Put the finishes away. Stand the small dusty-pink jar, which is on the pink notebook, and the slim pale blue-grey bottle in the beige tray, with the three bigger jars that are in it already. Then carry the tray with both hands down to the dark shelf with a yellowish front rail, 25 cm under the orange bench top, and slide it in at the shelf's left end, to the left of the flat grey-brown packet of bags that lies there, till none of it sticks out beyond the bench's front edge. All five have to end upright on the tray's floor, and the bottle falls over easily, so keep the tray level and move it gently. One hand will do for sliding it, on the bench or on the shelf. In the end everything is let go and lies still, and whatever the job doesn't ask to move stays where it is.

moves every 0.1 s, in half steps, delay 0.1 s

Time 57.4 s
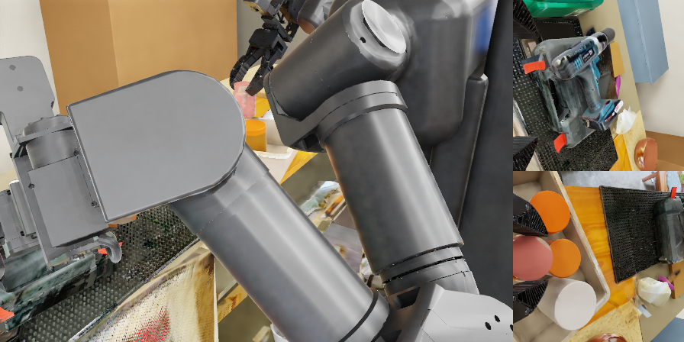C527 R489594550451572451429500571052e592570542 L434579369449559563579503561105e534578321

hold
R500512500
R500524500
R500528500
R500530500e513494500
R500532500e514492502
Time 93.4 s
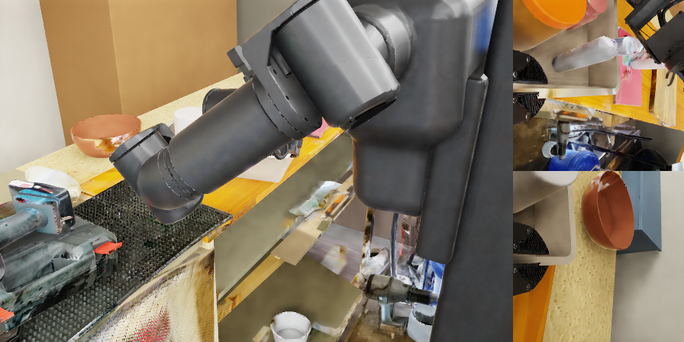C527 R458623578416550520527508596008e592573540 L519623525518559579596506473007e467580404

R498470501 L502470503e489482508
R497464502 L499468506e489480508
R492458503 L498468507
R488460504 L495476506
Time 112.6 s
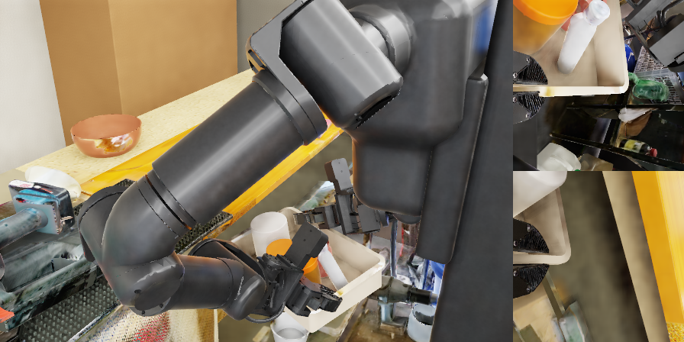C527 R525674531445550567580508559012e627591484 L540674452562559552560506420006e467581363

R487510490500494497490 L504504495499496498495
R480512487499492498490 L504506495499494498495
R475514486499490498490 L502508493499492498495
R476514488500490497490 L502510496499494498495
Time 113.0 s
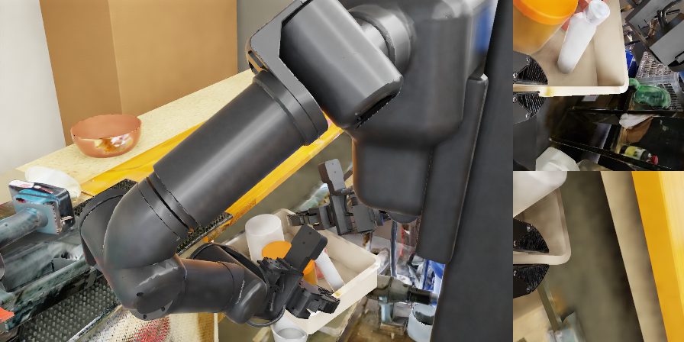C527 R521675530442549565578509562012e625592485 L539675452560559554563507423006e467582362

R476516488500492497490 L502510496498494497495
R483512490500494497490 L504506495
R483512487500492497490 L506506495499494498495
R479514485500490497490 L506508495499492498495
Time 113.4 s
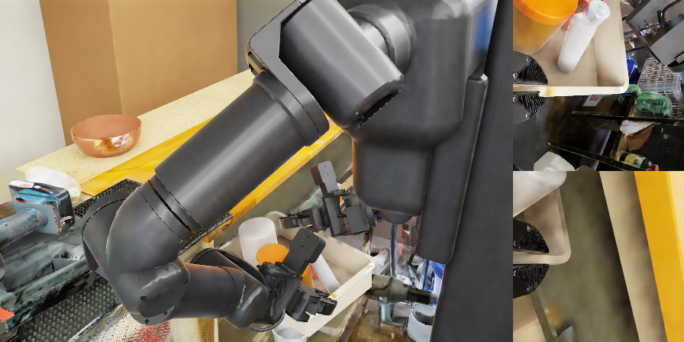C527 R516676530439549563575509566012e623594486 L538677452558559557567506426006e468582361

R477516485500490497490 L504510495499492498495
R477516485500490497490 L502510496499494498495
R475518483499490496490 L504510495498494497495
R484516485499492496490 L507508492498494497495
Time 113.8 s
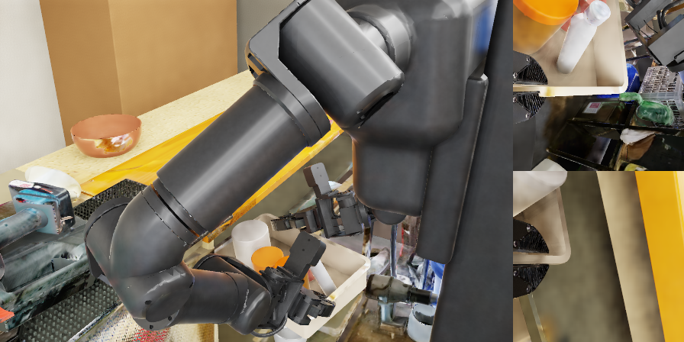C527 R510678529436549559571509570012e620596487 L537678453554559560571507430006e469583360

R485514483500492497490 L507510492499494498495
R486516481500492497490 L507510492499494498495
R484518482499492496490 L507512492496494498495
R484516482499492496490 L507510492496496498495
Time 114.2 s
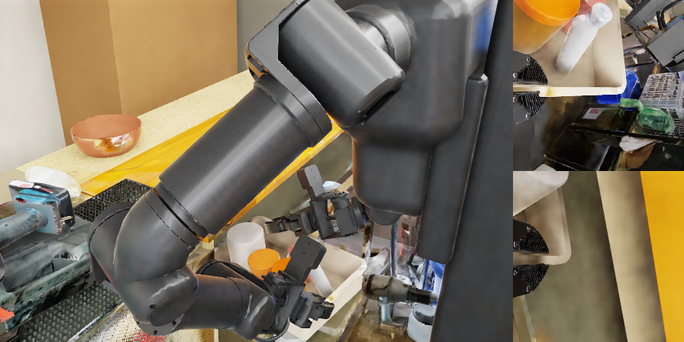C527 R506679528433549556568508573011e617597488 L536679453551558563574507433006e470584360

R487516482499492498490 L507510492498496497495
R490516483499492498491 L507510492499496498495
R497512485500494497491 L510506493
R497512485 L510506493499498498495
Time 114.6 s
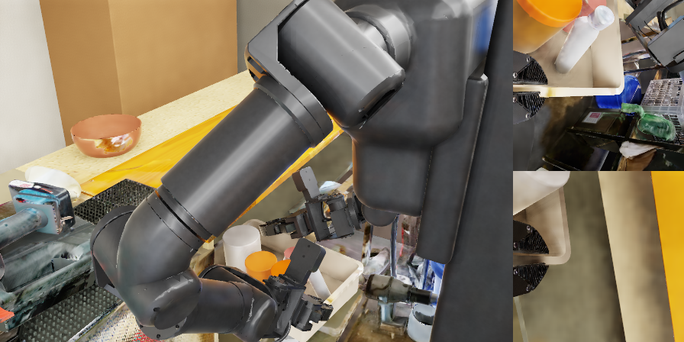C527 R503681527431549553565509576010e615598489 L535681453549559565577507436006e471585359

R495514484499496496491 L510506493
R494514485499494496491 L510508493498498497495
R494514485498494497492 L511508494
R497514485 L511508494496498498494
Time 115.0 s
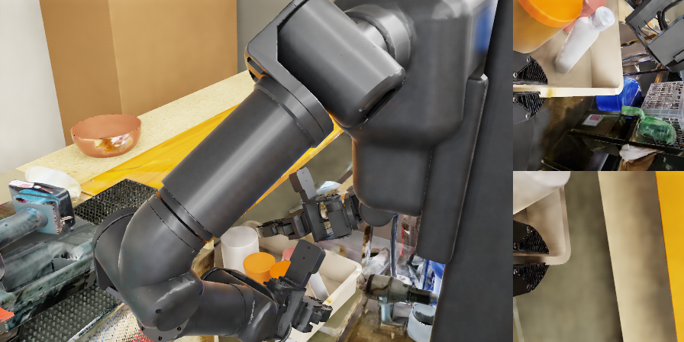C527 R501681527430549552563508577009e614599490 L535682454548558566578506437006e472585359

R498512484500496497492 L511506494
R498512484 L510506493499498498494
R501512484 L510506493
R504514485 L512508493
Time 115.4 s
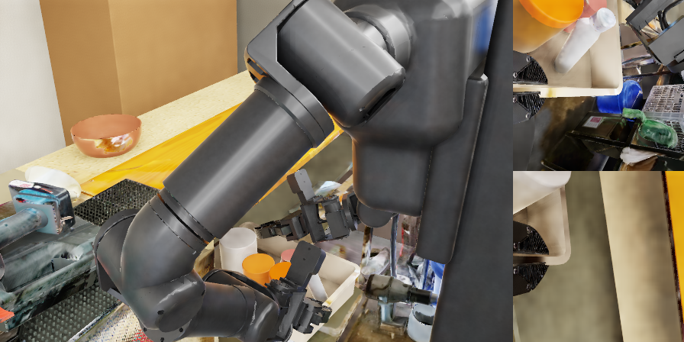C527 R499682527430549551562508578009e613599490 L535682454546559566579506439006e472586359

R505516486 L512508493
R505516486 L512508493
R505514486 L512508493
R505514486 L512508493
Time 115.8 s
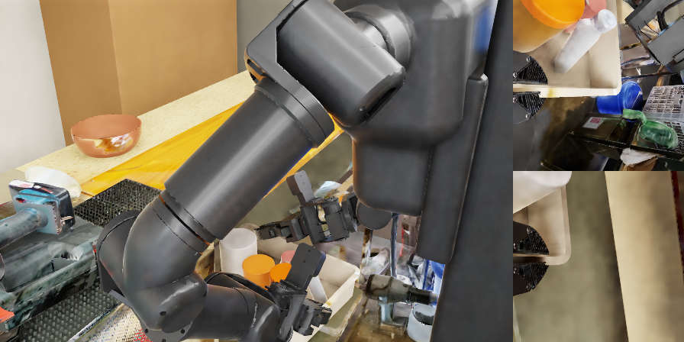C527 R499683527430549551562508578008e612600489 L535683454546559567579507439006e473586359

R505514486 L511508492
R505514486 L511508492
R504512485 L511508492
R504514485 L511508492
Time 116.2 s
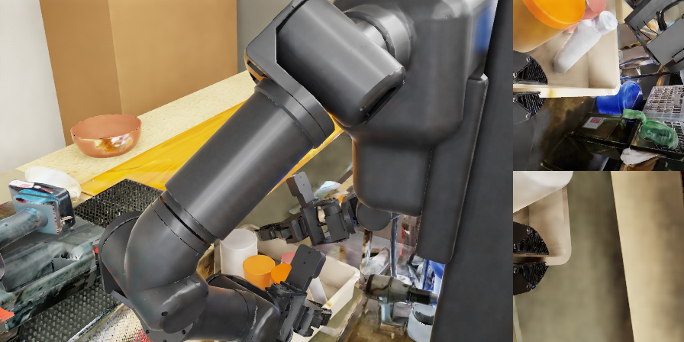C527 R499684527430549551562508578007e612600489 L535684454546558567579507439006e473587360

R504514485 L511510492
R507516485 L511510492
R508518484 L511510492
R508518484 L510510490
